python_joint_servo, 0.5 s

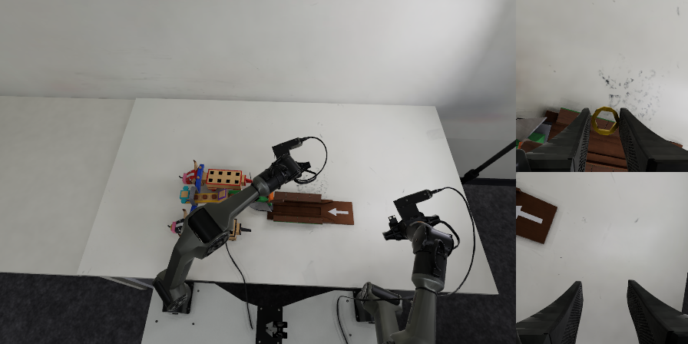R joints -23 50 -43 1 55 -44, 204 -373 198, 49 -19 -85, 27 -89 36, 41. L joints -47 120 -110 15 62 -70, 384 -44 149, 42 -11 -90, 27 -93 24, 26. Camera -81 34 996, 48 3 -88, 4 -100 -1
right.servo_j([-0.394, 0.875, -0.742, 0.019, 0.966, -0.760])
right.gripper.move(0.041)
left.servo_j([-0.822, 2.099, -1.917, 0.254, 1.084, -1.225])
left.gripper.move(0.026)

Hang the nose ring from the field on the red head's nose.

right.gripper.move(0.042)
left.servo_j([-0.675, 2.008, -1.863, 0.202, 1.085, -1.243])
left.gripper.move(0.022)
